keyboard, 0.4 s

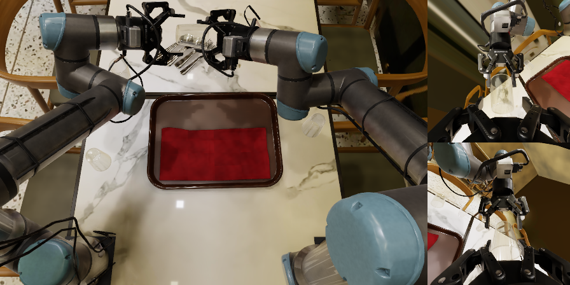R -34 637 529, -77 41 48, 6 -71 70, 65. L -80 637 533, 86 41 31, -9 71 -70, 87. Camera 978, 0 94 35, 100 0 0

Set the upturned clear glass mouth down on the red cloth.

R> x41 L> d1 f1 x55
